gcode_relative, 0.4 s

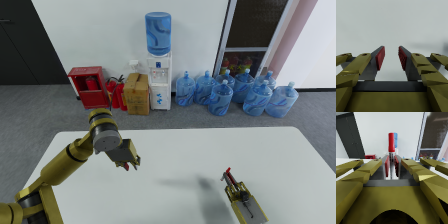R 397 -277 113, 96 26 -3, 26 -97 -1, 11. L 415 159 162, 10 -8 -99, 4 -100 9, 31. Base. Camera 60 1 827, 73 -1 -68, 0 -100 0

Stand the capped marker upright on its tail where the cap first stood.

T1 G91 G1 X-2.1 Y-69.5 Z-19.6 A-0.2 B1.0 C5.8 S0.0
T2 G91 G1 X0.0 Y0.0 Z0.0 A0.0 B0.0 C0.0 S31.8
